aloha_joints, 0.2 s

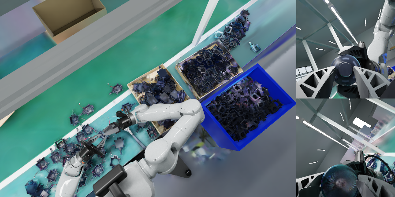R joints -47 -14 6 -117 113 4 54, 277 -44 272, 14 96 24, 50 15 -85, 48. L joints 77 -35 -38 -111 -26 -50 -23, 273 -19 269, 7 -92 38, -85 -25 -46, 24. Camera 61 -172 1260, 22 -18 -96, -62 -78 0
[1.349, -0.603, -0.668, -1.939, -0.459, -0.866, -0.409, 0.31, -0.827, -0.238, 0.103, -2.050, 1.970, 0.073, 0.945, 0.61]

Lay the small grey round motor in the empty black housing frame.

[1.351, -0.603, -0.670, -1.940, -0.459, -0.865, -0.409, 0.00, -0.828, -0.238, 0.103, -2.050, 1.970, 0.073, 0.945, 0.05]
